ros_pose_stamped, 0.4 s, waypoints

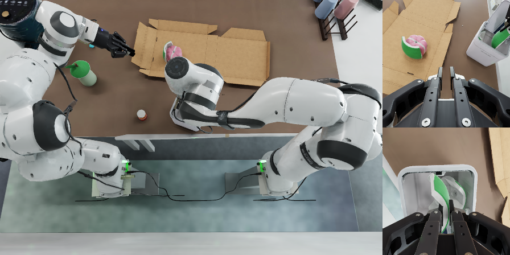R 236 32 179, 12 -6 -99, 91 -39 14, 11. L 436 265 226, -5 -75 -66, -97 -13 23, 15. Camera -156 16 1131, 27 0 -96, -1 -100 0
right_pose: {position: {x: 0.2365, y: 0.0323, z: 0.1788}, orientation: {x: 0.834, y: 0.548, z: 0.036, w: 0.059}}
right_gripper: {position: 0.0106}
left_pose: {position: {x: 0.4362, y: 0.2649, z: 0.2256}, orientation: {x: 0.716, y: -0.564, z: 0.231, w: 0.341}}
left_gripper: {position: 0.0153}

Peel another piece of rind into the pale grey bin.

right_pose: {position: {x: 0.2333, y: 0.0212, z: 0.1283}, orientation: {x: 0.825, y: 0.560, z: 0.042, w: 0.065}}
right_gripper: {position: 0.0005}
left_pose: {position: {x: 0.4564, y: 0.2494, z: 0.2274}, orientation: {x: 0.745, y: -0.444, z: 0.166, w: 0.469}}
left_gripper: {position: 0.0366}
